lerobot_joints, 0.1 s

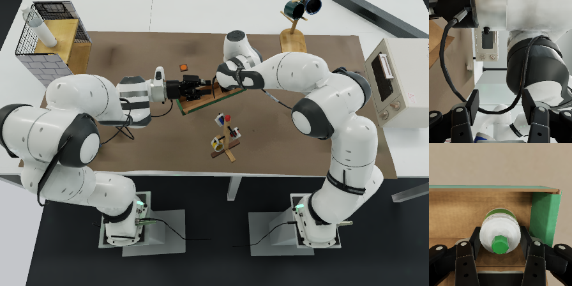R joints 37 26 -5 -104 1 130 7, 539 -54 22, 0 0 -100, 44 -90 0, 52. L joints -11 -8 -10 -149 -108 102 53, 408 49 229, 8 -100 -1, 0 -1 100, 56. Camera -203 21 1079, 40 0 -92, 1 -100 0
{"right_j1.pos": 36.9, "right_j2.pos": 26.0, "right_j3.pos": -4.8, "right_j4.pos": -103.9, "right_j5.pos": 1.0, "right_j6.pos": 130.1, "right_j7.pos": 7.2, "right_grip.pos": 59, "left_j1.pos": -10.7, "left_j2.pos": -7.8, "left_j3.pos": -10.2, "left_j4.pos": -148.7, "left_j5.pos": -108.0, "left_j6.pos": 102.3, "left_j7.pos": 53.0, "left_grip.pos": 64}

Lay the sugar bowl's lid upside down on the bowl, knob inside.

{"right_j1.pos": 36.7, "right_j2.pos": 26.3, "right_j3.pos": -4.7, "right_j4.pos": -102.9, "right_j5.pos": 1.3, "right_j6.pos": 129.6, "right_j7.pos": 7.0, "right_grip.pos": 59, "left_j1.pos": -10.7, "left_j2.pos": -7.8, "left_j3.pos": -10.2, "left_j4.pos": -148.7, "left_j5.pos": -108.0, "left_j6.pos": 102.3, "left_j7.pos": 53.0, "left_grip.pos": 64}
